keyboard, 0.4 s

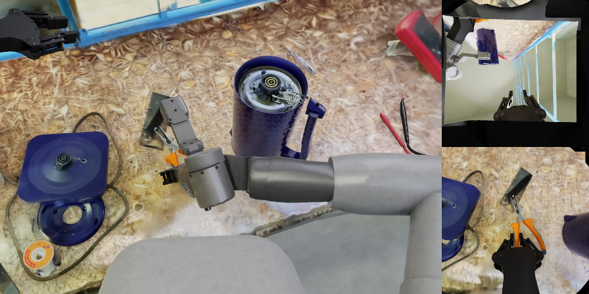R -68 776 415, -26 83 49, 91 4 42, 16. L -226 470 492, 79 34 52, -55 0 84, 29. Camera 803, 2 85 52, 100 -3 0

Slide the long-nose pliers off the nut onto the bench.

R> d19 s24 l2 x16
